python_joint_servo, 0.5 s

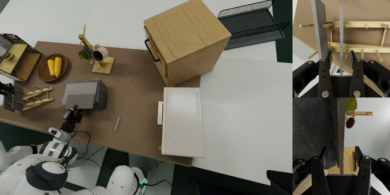R joints 81 14 -7 -135 -93 94 60, 377 21 127, 99 -16 0, 0 0 100, 59. L joints -37 -31 39 -134 33 98 -39, 377 531 190, -13 23 -96, 48 -84 -26, 42. Camera 255 -583 921, 30 20 -93, 20 -97 -15
right.servo_j([1.407, 0.250, -0.114, -2.361, -1.624, 1.648, 1.048])
right.gripper.move(0.059)
left.servo_j([-0.654, -0.548, 0.680, -2.344, 0.572, 1.714, -0.681])
left.gripper.move(0.042)

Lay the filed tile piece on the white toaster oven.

right.servo_j([1.407, 0.247, -0.114, -2.362, -1.625, 1.648, 1.045])
right.gripper.move(0.002)
